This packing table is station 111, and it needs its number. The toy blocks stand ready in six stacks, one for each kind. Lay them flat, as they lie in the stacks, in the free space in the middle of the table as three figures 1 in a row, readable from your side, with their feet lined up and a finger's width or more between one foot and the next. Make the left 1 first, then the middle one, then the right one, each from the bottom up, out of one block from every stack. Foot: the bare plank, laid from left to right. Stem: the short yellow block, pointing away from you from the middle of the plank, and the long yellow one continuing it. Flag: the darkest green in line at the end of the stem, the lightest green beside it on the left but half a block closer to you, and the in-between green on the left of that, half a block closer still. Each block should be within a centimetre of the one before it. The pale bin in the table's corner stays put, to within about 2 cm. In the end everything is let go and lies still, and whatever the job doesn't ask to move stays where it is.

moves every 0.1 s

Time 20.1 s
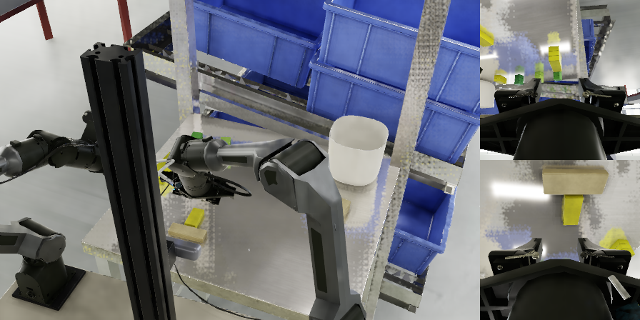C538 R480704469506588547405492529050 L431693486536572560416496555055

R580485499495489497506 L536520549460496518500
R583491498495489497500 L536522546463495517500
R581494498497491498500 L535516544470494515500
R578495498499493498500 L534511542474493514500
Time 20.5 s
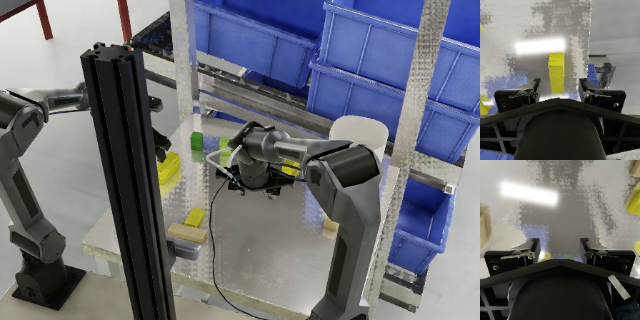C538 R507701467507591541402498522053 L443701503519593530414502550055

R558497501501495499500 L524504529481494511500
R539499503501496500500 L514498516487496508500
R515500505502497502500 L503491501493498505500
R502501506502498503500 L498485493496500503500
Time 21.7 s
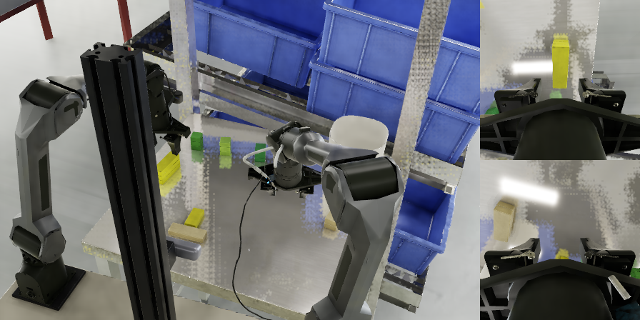C538 R523700467506591542401498517053 L450703513508599514411501545055

hold
hold
hold
hold
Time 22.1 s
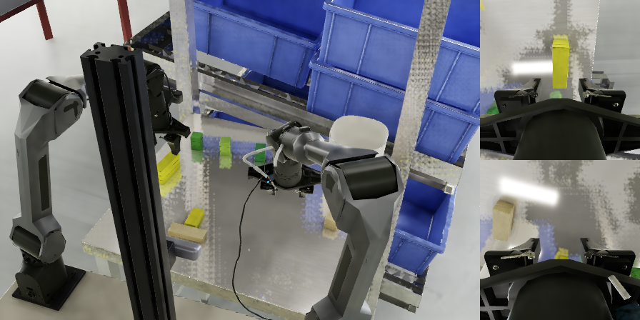C538 R523699467505591542401498517053 L450703512508599514411501545055

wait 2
L500514500
L500527500
L500534501499500501500
L501537502498500502500
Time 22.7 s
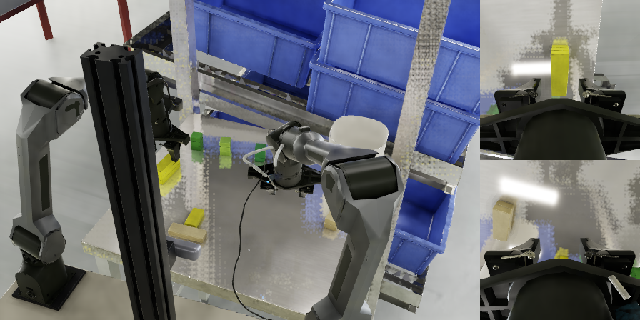C538 R523699467505591542401498517053 L450708512507599513411501545055

L501527502
L502516501
L502508501
L501506501
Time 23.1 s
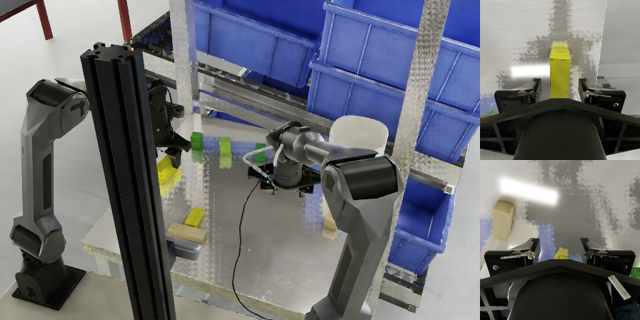C538 R523699467505591542401498517053 L450713512506599512411500545055

L501506501
L501506501
L500505500
L500503500
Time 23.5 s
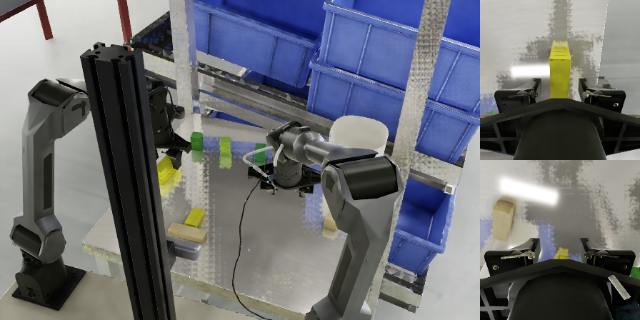C538 R523699467505591542401498517053 L450714512506599512411500545055

L500502500500500500461
L500501500500500500461
L500500500500500500475
L500500500500500500489
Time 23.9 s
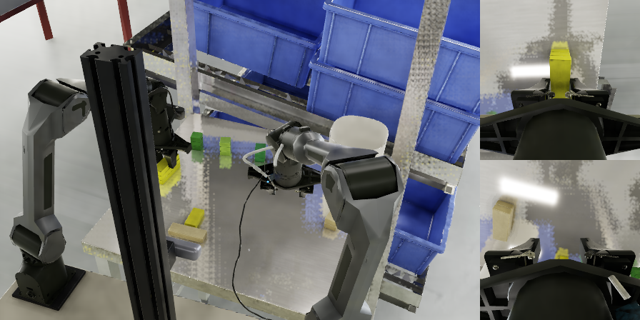C538 R523699467505591542401498517053 L450715512506599512411500545027

L500500500500500500489
L500500500500500500489
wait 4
L500487500503500498490
L500475500506500496490
L507468495507499494490
L515466490508498494490
L534479474505495494490
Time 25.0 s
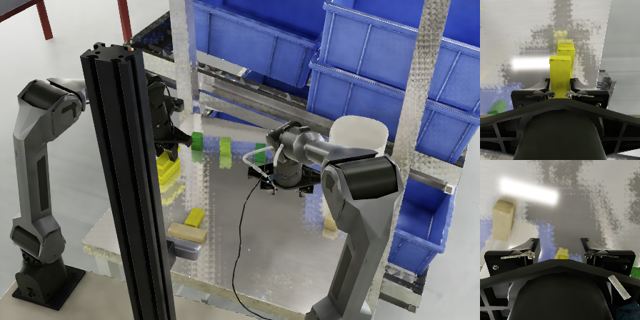C538 R523699467505591542401498517053 L453707510510598518410501544027

L550491461503493494490
L559502453501492494490
L562507451500491494490
L548511463499492497490
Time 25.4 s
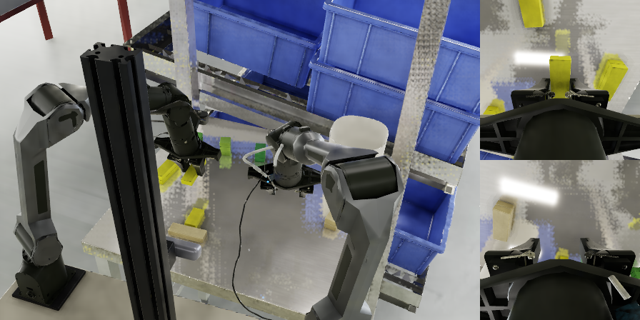C538 R523699467505591542401498517053 L471708493513597519407505537027

L534517475498493499490
L518520491498496502490
L510521500499498503490
L505519504499500504490
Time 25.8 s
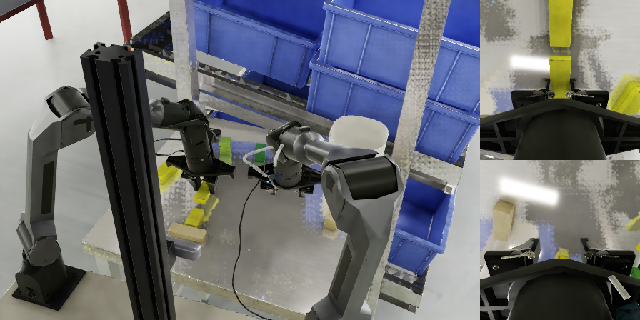C538 R523699467505591542401498517053 L476716488508598516405503532027

L504517504499500504490
L501512500498500503490
L498509495497500503490
L498504496
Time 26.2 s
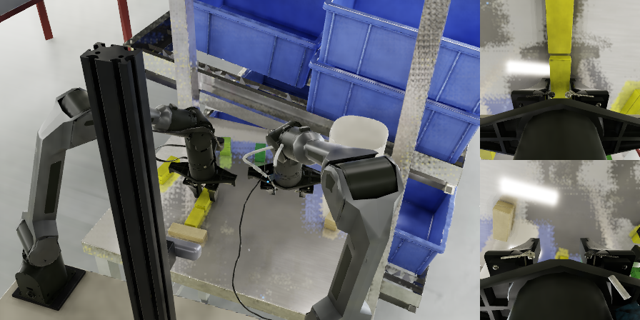C538 R523699467505591542401498517053 L476721488504599514405500532027

L498501497
L498500498
L498500498
L498500498
L498500498
L498500498
L498499498
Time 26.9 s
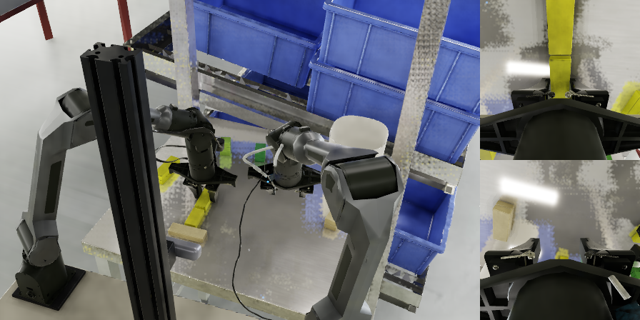C538 R523699467505591542401498517053 L476721488504599513405500532027

hold
hold
hold
hold
hold
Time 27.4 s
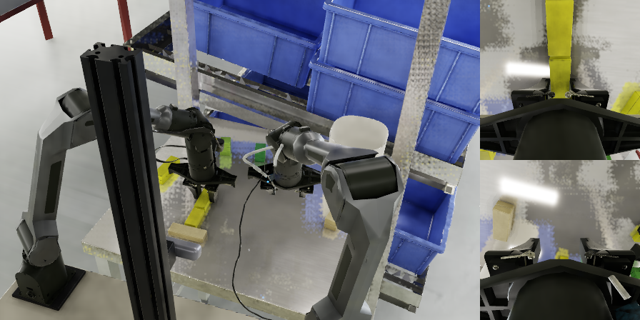C538 R523699467505591542401498517053 L476722487504599513405499532027

L501499500500500499516
L501498500500500499516
L501480501503500495511
L500462501506500491500
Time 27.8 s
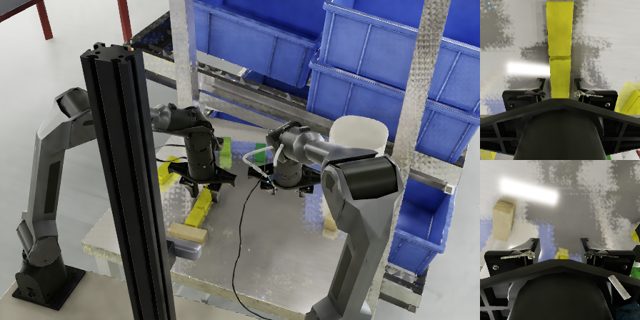C538 R523699467505591542401498517053 L476721487504599513405500532041

R498500509 L494451508508499489500
R496501518 L488450514509498489500
R491502541501499499500 L468462531509495493513
R487503559501499498500 L451473547510491496513
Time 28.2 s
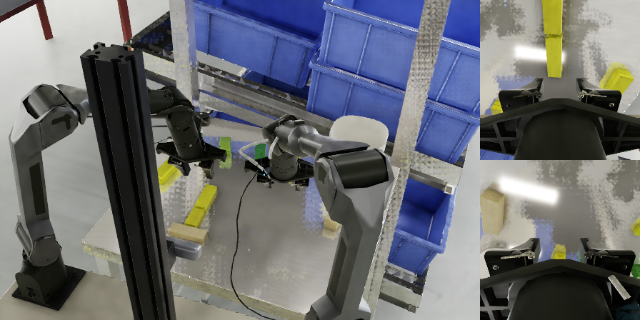C538 R521700476506591542401498517053 L470704492515596522405508530051

R485502571503499498500 L441484557509490499506
R485501574504499498500 L440490561510490500500
R485497575507499498500 L441492562510491501500
R486492576509499499500 L441493563511491502500
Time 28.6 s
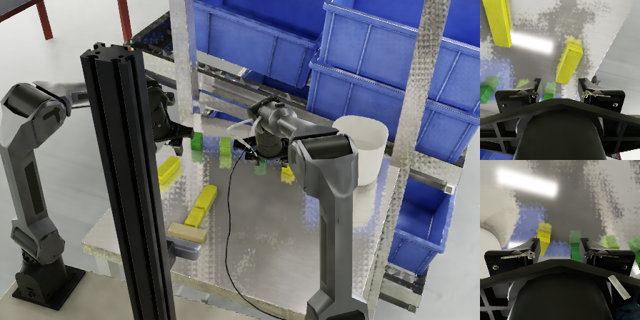C538 R516703498507589544401499517053 L452702507511595529402506519054

R486487576512499500500 L440492563511491503500
R488482576515499500500 L440492565511492503500
R491480559514499500500 L454493554510495502500
R494477542512499500500 L468495543509497502500
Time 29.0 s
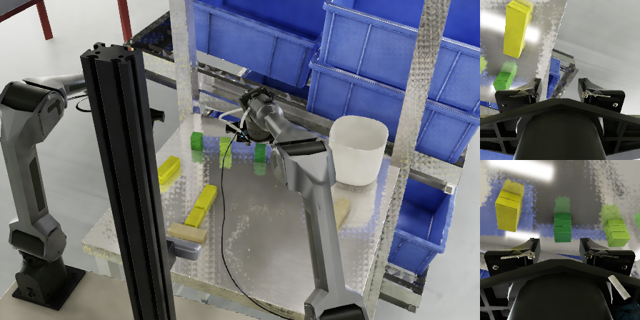C538 R511707524507584553402498517053 L431700525504593537400501508054

R499475523509499500500 L485495528507499501500
R502472512508499500500 L495495520506500500500
R503471506507499500500 L500495515505500499500
R503470505507499500500 L501495514505500499500
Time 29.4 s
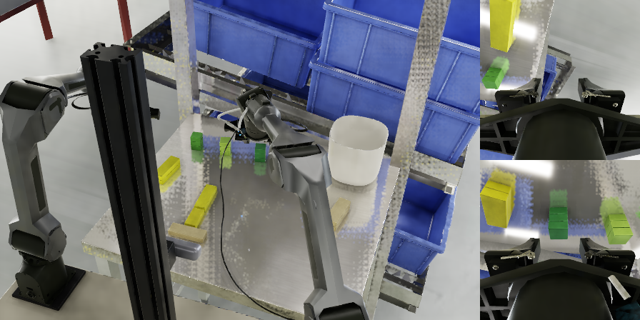C538 R510708527507584554402498517053 L428701528503593538400500507054

R503470505507499500500 L501495514505501499500
R503470505507499500500 L501495513505500499500
R503472504506499500500 L501496511504500499500
R502477504505499501500 L500497507503500500500
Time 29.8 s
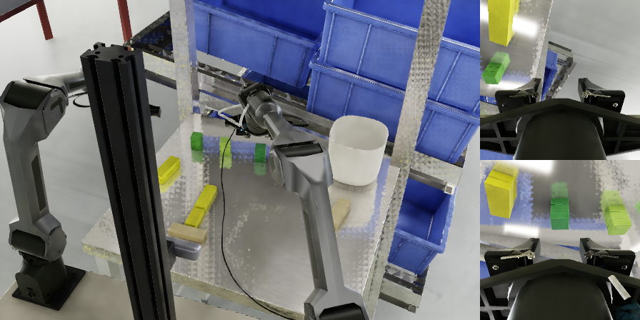C538 R511703528507582557401497516053 L429700530504591540400500508054

R500487503503499501500 L499499504
R500496502 L499499502
R498500500
R498501500
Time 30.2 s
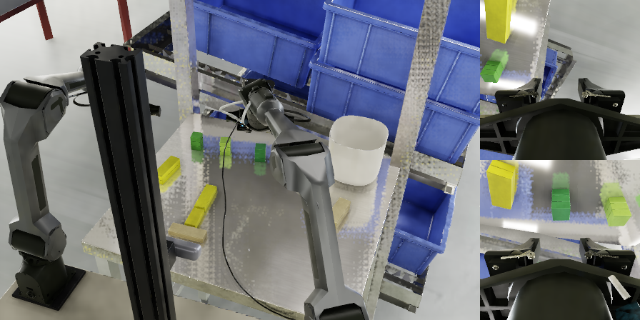C538 R512701528507580559401497516053 L429700531503591541400500509054

R498501500
R498501500
R499501500
hold
hold
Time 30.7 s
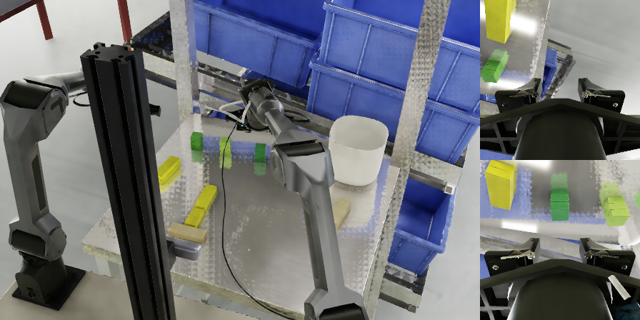C538 R511701528506581559401496516053 L429700531503591541400500508054

hold
R499514500
R498528501
R499538500498500499500
R501540500497501498500
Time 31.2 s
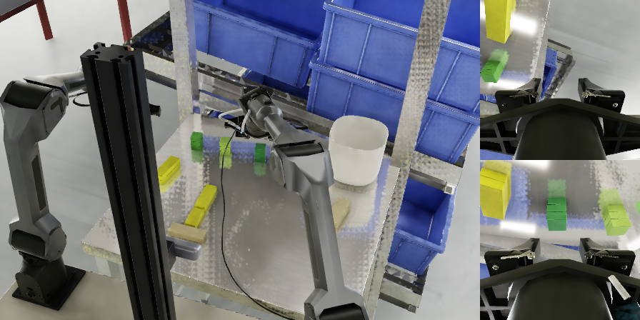C538 R510706529505580559401496515053 L429700531503591542400500508054

R502530499497501498500
R503517499
R503508499
R503505499
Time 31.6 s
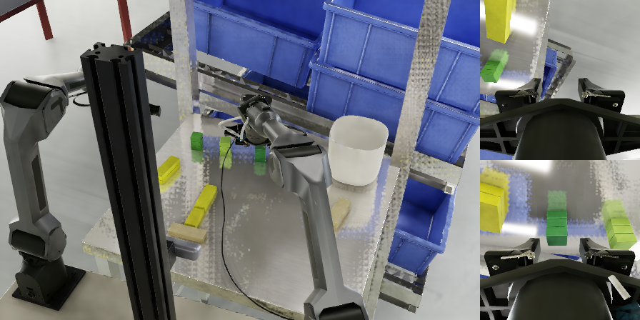C538 R510712529506581558401497515053 L429700531503591542400500508054

R503505499
R503505498
R502505498
R502504499
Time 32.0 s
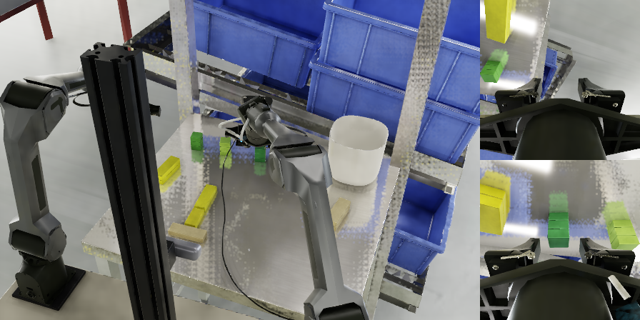C538 R511713528507582557401497516053 L429700531503591542400500508054

R501502499500500500462
R500501499500500500462
R500501500500500500476
R500499500500500500489
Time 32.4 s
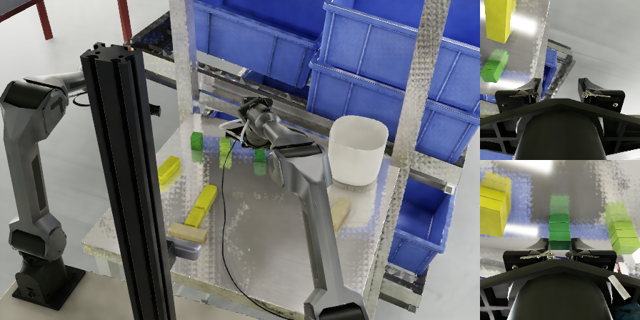C538 R511713528507582557401497516026 L429700531503591542400500508054

R500499500500500500489
R500499500500500500489
R500486500502500501490
R500474500504500501490
R492468494505501502490
R485467488504503503490
R463482470502506504490
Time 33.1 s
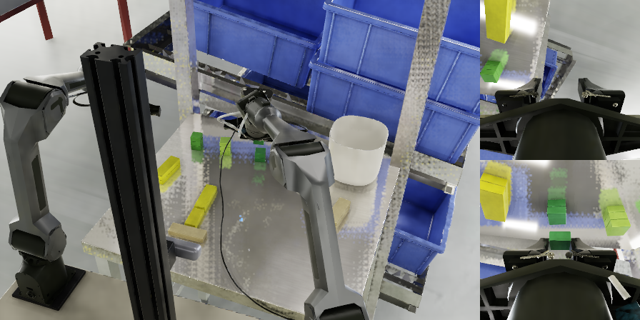C538 R509705527507579561402495518026 L429700531503591542400500508054

R445496455499509504490
R434508445499511503490
R433514443500511502490
R451517455500509500490
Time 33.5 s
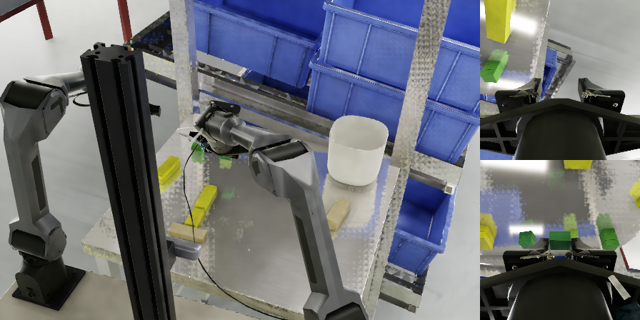C538 R490706512509579560404491527026 L429700531503591542400500508054

R469519468500507498490
R490523483498505496490
R502530491496503493490
R507533495495502492490
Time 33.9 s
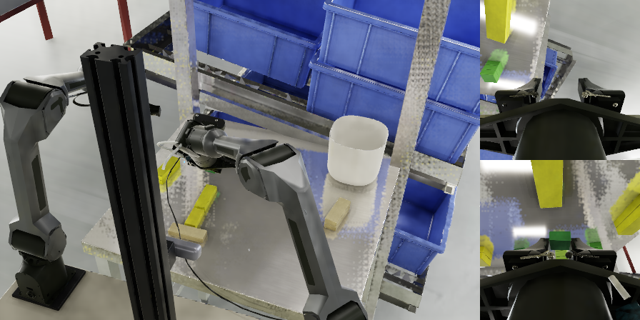C538 R480712505511579560406489532026 L429700531503591542400500508054

R507532495495501492490
R506526492495501493490
R506521488495501494490
R506514490496501495490
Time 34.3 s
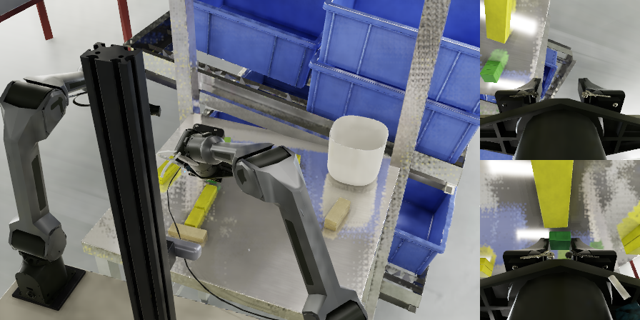C538 R481718504514581557406493533026 L429700531503591542400500508054

R505510492497501495490
R504507494497501496490
R504507494498501496490
R504507494498501496490
R504507494498501496490
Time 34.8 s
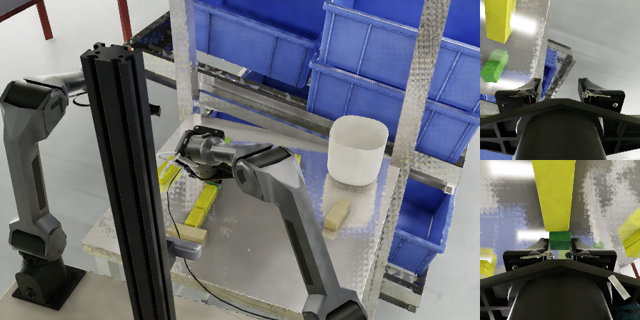C538 R481719503514581557406493533026 L429700531503591542400500508054

R504506495498500496490
R504505496498500496490
R503503498499500497490
R502501499
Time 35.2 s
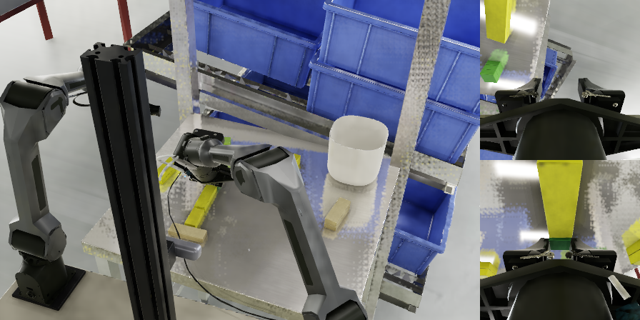C538 R482720502517582555406497533026 L429700531503591542400500508054

hold
hold
hold
R500499500500500500516 L509500500
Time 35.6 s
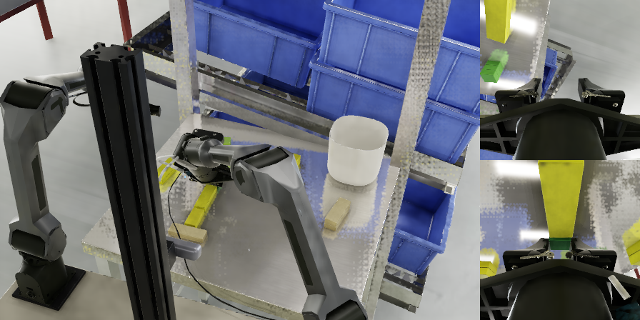C538 R482720502517582555406497533028 L429700531503591542400500508054

R500498500500500500516 L517499501500501500500
R500481500502500502511 L540499503499503500500
R500465501505500504500 L560500502498505501500
R508454497505501506500 L572501502499504501500
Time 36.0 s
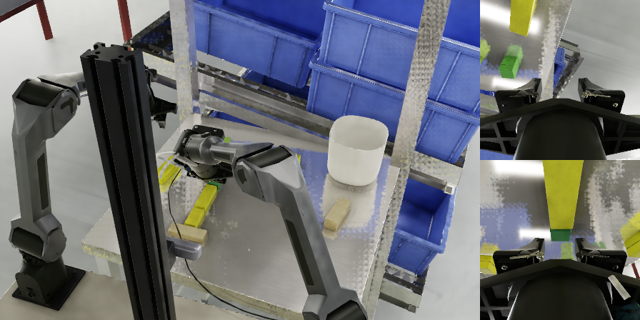C538 R482715502516581557406496532041 L442699533505591542401500511054

R516451494504502506500 L575502501
R540462483498504504513 L573503501501500501500
R563474475493507502513 L572504501502499501500
R576486469489510501506 L571505501503497500500
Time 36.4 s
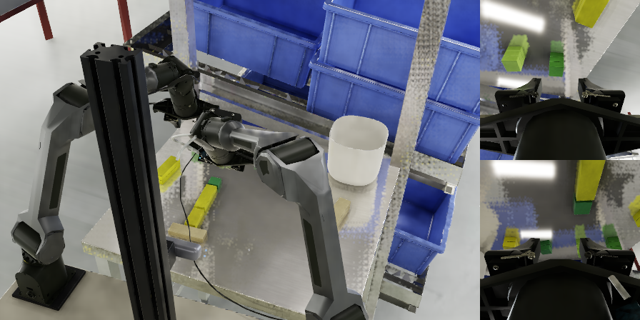C538 R491703497514581557406493534053 L465701535506590543401500513054

R581493468488511501500 L570505502505496499500
R579497467488512502500 L553503500504496499500
R576499467488513504500 L536499499504497500500
R558502474491511504500 L515494499503498501500
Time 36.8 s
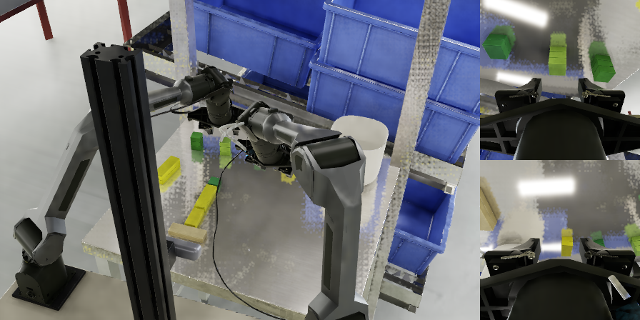C538 R519699486521588543412498548053 L486707535506589546400502509054

R540504481493508504500 L503490500502498501500
R519506491496504503500 L497487499
R506507497498502502500 L496486499
R500507500498502502500 L496487498
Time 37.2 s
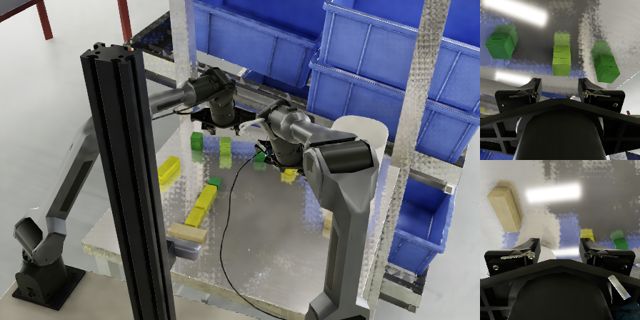C538 R529698481523590538415499553053 L488707536505588546400501508054

R499507500499502502500 L496487498
R499507501 L497488499
R499507501 L498489499
R499506501 L500492499
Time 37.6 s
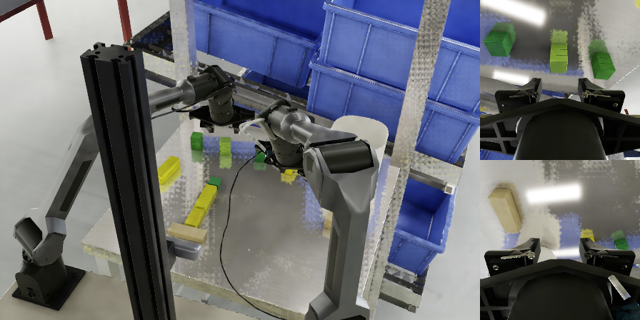C538 R529698481522590538416499554053 L487705536504588547400500508054

R498506501 L500495499
R498505501
R499504501
R500502501
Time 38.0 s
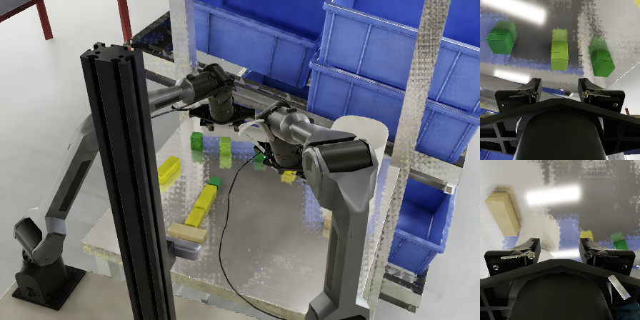C538 R528699481522590537416498554053 L487704535504588548400501508054

hold
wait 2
L501512500
L501522500501501500500
L502528501
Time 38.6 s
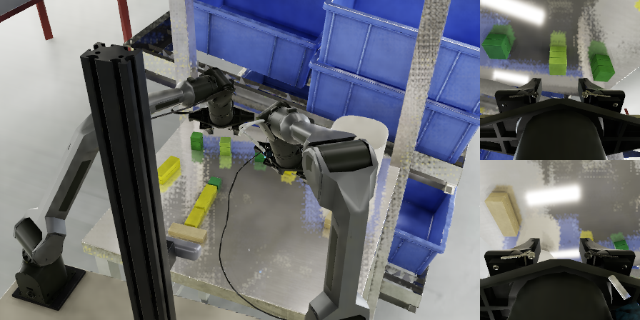C538 R529699481522590537416498554053 L486708535503588548400500508054

L503529501500501500500
L503518502
L503512501
L502509500
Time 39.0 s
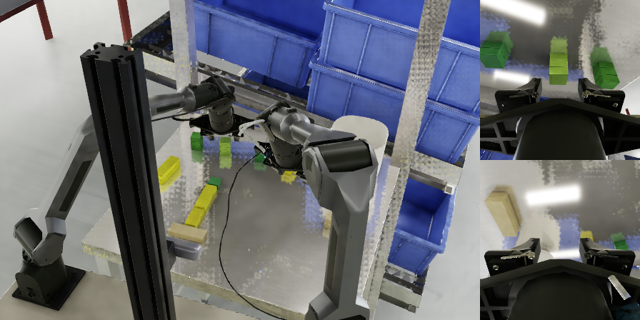C538 R529699481522590537416498554053 L487711535504588548400500508054

L501508500
L501509500
L501508500
L501507500
L501504500
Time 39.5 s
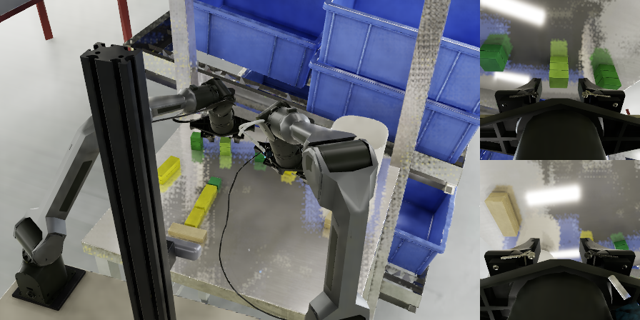C538 R529699481522590537416498554053 L487713535504588548400500508054

L501502500500500500462
L500501500500500500462
L500500500500500500476
L500500500500500500490
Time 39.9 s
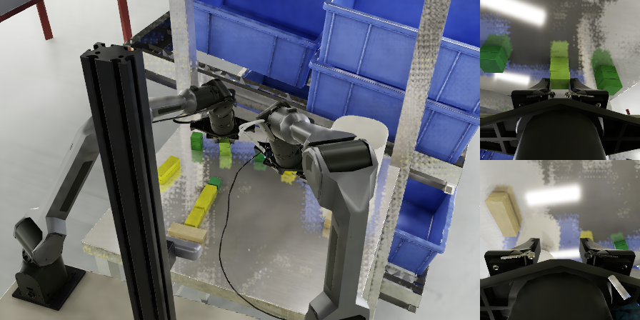C538 R529699481522590537416498554053 L487714535504588548400500508026

L500500500500500500490
L500500500500500500490
L500487500502500498490
L500475500504500496490
L499467497503505497490
L499463494502510498490
L495472484497526504490
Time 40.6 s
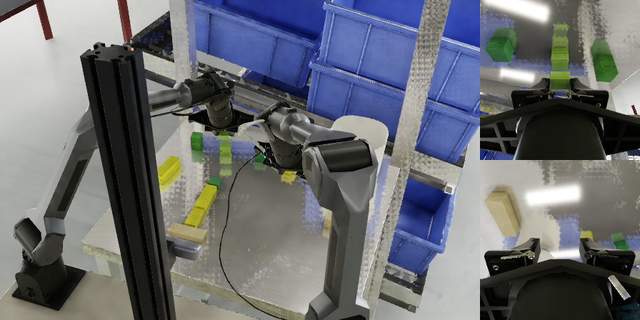C538 R529699481522590537416498554053 L487706534509587549401501516026

L490484476493538510490
L487495471492547511490
L487501470492550510490
L488503468493551507490
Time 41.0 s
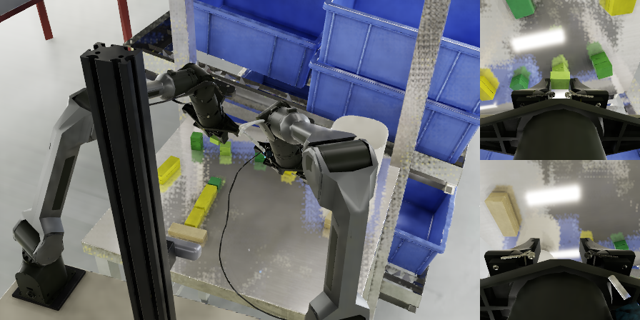C538 R529699481522590537416498554053 L483704525517592535418493556026

L491503468494551503490
L492503467496550499490
L493503467497550496490
L494504467499548492490
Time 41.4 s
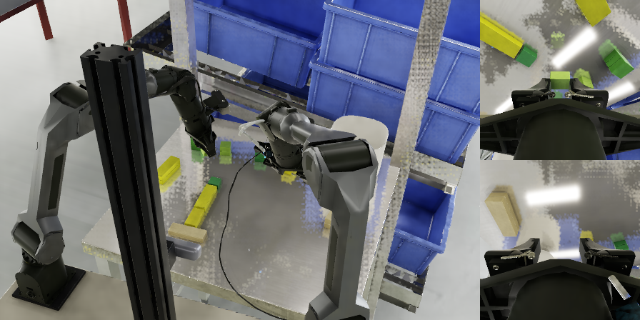C538 R529699481522590537416498554053 L477706514529595514470495595026

L495503467500547489490
L495504467501544485490
L496503467503542483490
L500507473501531485490
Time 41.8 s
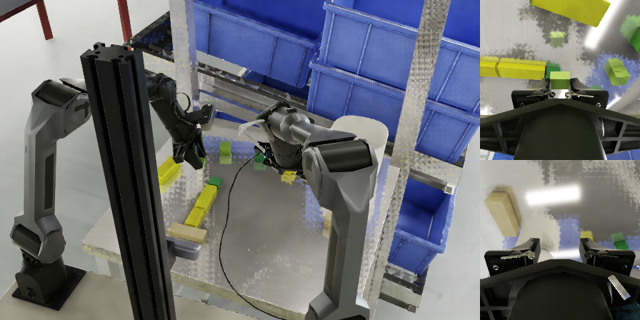C538 R529699481522590537416498554053 L472708505540592500516494599026

L503511479498521488490
L506517487493509492490
L507523491490503495490
L508526494488499498490
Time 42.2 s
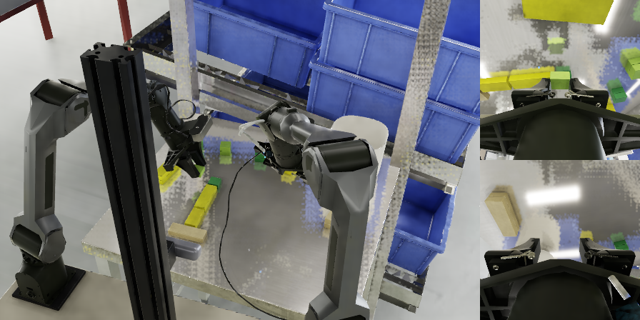C538 R529699481522590537416498554053 L471713501544589492535491593026

L507527494487497499490
L508521494489497498490
L508515495492497496490
L509508495493497495490
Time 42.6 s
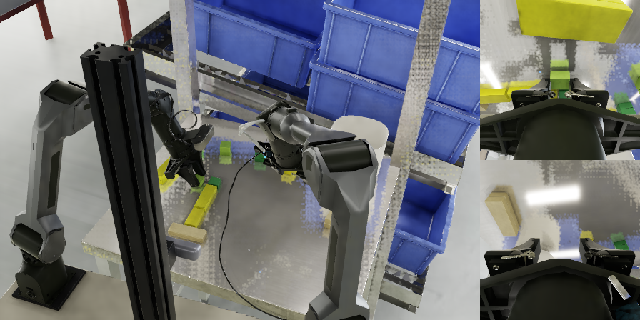C538 R529699481522590537416498554053 L471720502542590489536495593026

L508504494493497495490
L507503492492497496490
L507504491491497496490
L507503491491497496490
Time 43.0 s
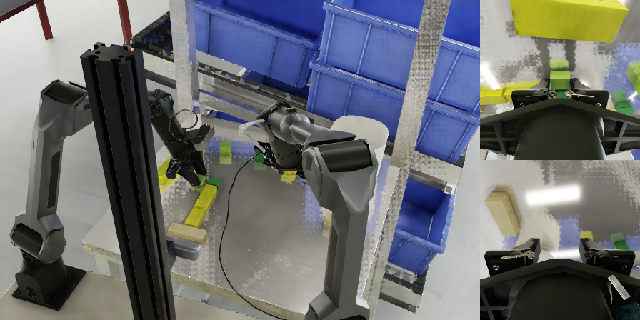C538 R529699481522590537416498554053 L471720502543590489535494593026

L507503492491497496490
L506501492493497496490
L505500494495498497490
L503500496497499498490
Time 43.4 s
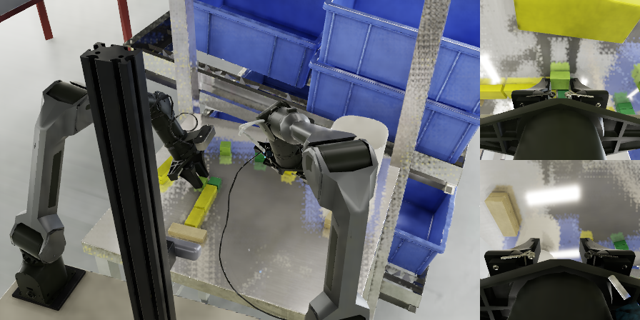C538 R529699481522590537416498554053 L473720501546588486533498594026

L501500497
hold
hold
hold
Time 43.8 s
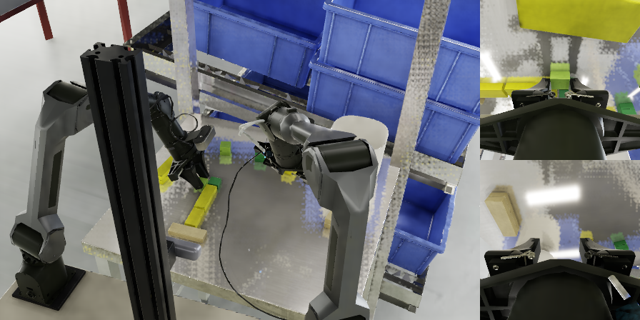C538 R529699481522590537416498554053 L473721500546587485533499595026

hold
L500499500500500500517
L500498500500500500517
L500481500504500498511
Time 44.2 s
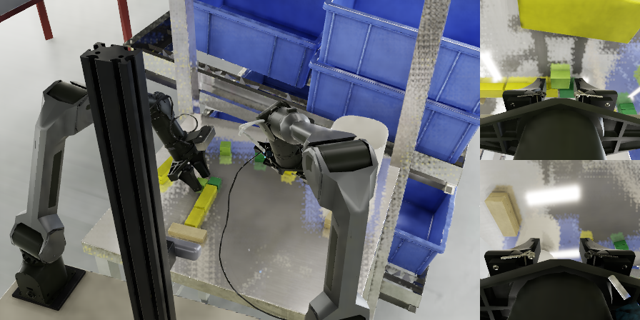C538 R529699481522590537416498554053 L473720500546587485533499595041

L500463501508500495500
L500453506509495495500
L499451511508490497500
L497464524501476503513
